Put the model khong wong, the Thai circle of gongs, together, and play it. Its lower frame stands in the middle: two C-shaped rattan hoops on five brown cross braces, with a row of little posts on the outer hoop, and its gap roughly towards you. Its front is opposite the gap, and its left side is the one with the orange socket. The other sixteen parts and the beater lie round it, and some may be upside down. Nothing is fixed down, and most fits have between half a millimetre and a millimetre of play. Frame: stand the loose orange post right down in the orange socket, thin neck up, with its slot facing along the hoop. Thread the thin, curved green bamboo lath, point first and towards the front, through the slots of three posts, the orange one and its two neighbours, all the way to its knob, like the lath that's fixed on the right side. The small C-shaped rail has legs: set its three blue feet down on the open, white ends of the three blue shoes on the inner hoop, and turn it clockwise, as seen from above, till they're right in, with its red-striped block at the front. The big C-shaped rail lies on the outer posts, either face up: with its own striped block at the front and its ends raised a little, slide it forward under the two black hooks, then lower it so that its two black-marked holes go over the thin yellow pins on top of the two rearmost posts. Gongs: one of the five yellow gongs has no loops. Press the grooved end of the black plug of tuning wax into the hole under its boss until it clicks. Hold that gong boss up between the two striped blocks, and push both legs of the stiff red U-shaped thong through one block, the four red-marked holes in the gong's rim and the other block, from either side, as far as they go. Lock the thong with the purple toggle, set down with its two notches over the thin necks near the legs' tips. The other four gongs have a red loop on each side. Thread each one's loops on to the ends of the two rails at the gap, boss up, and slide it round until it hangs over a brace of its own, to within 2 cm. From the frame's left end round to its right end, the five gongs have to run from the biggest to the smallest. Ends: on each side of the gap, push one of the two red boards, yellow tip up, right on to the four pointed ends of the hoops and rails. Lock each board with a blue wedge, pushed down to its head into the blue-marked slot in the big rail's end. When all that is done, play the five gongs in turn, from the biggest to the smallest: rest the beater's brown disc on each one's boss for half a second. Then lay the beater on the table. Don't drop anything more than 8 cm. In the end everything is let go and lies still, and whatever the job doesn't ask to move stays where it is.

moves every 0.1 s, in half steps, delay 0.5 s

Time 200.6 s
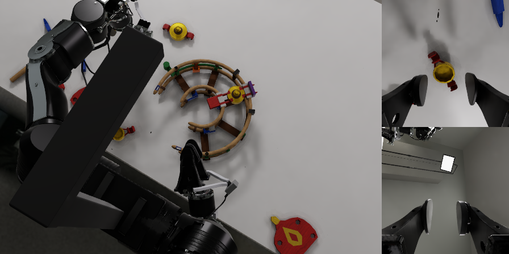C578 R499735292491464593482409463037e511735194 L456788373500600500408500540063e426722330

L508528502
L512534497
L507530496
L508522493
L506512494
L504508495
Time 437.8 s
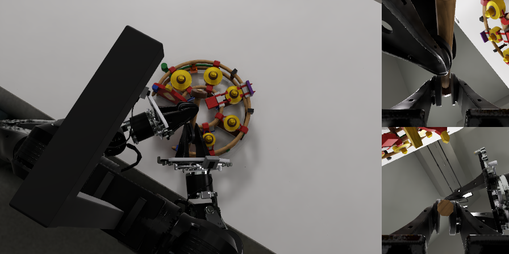C578 R500747305496500600412453496013e531736205 L504741312592507540472582550014e403739293

L501500497500500500522
L500500500498500501516
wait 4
L491500496
L480498493
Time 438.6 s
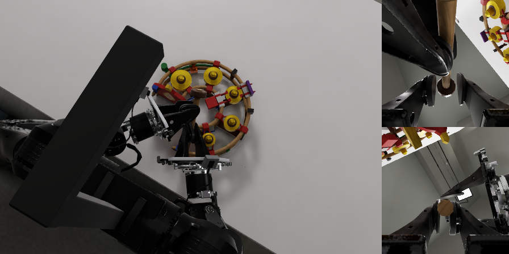C578 R500747305496500600412453496013e531736205 L504741312592507540472582550034e402739293

L458498483
L443496478503500501500
L436502489508504509506e438446490
L438504504512510516506e440432505
L436506533520514530500
L435506552526520540500
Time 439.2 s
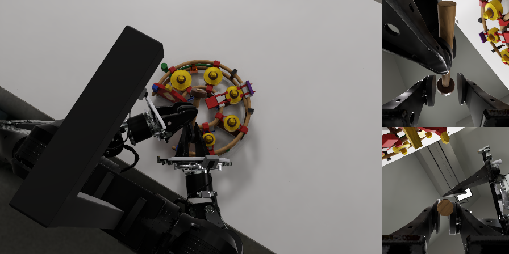C578 R500747305496500600412453496013e531736205 L500741311592507540473583549034e399736292

L433502564530518547500
L432502570532514551500
L434502569527508554500
L435504571523502556500
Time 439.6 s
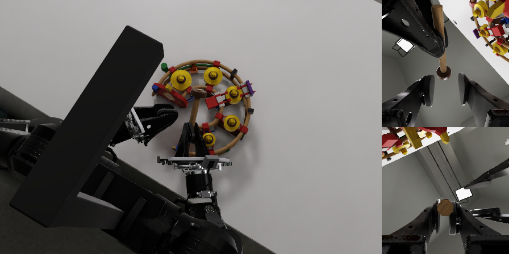C578 R500747305496500600412453496013e531736205 L489742311593513535468576556040e389723294

L435500568520498553500
L434500569515494554500
L435504568511488551500
L438504569509482548500
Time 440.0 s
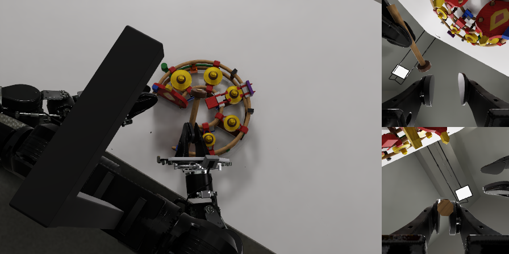C578 R500747305496500600412453496013e531736205 L476744323587539530452551571040e382703304

L449506560504482539500
L460506554502482531500
L471510542501484522500
L483512531501486513500
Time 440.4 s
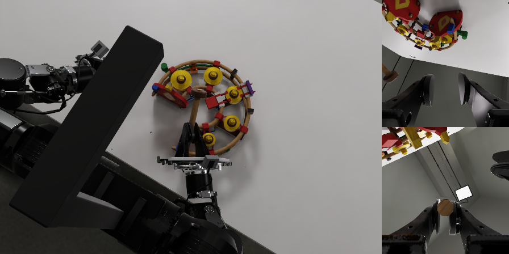C578 R500747305496500600412453496013e531736205 L462746336564567538434523572040e382689308

L492514521500490507500e504546495
L498512513499494503500e503540494
L501510502
L501508497
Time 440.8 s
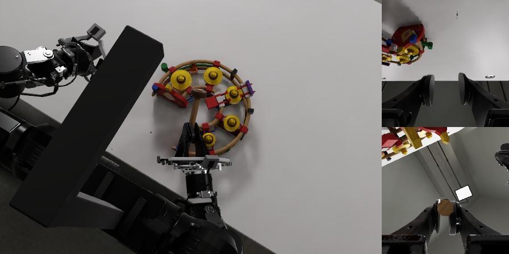C578 R500747305496500600412453496013e531736205 L452749346539581545422503563040e382690308

hold
hold
hold
R498502501e499502503
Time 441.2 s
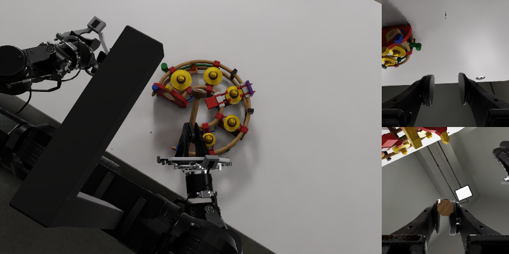C578 R500747305496500600412453496013e531736205 L450751348533582546419500559040e382696308

R493504508497494499490e501504509
R489508520495488496490e505508520
R484512532492484493490e510512533
R484514540489480490490e515514545
R480514544488474488490e517514553
R479516547486472485490e519512561
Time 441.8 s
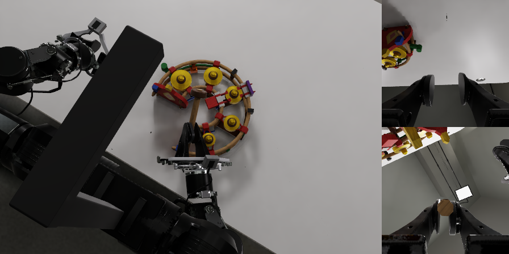C578 R499747305494501600412453495013e531737206 L450752349533582546419500559040e382697308

R484514549483472480490e521510569
R489510548484470477490e522506573
R494506545485470474490e524502576
R504506542483472471490e524496576
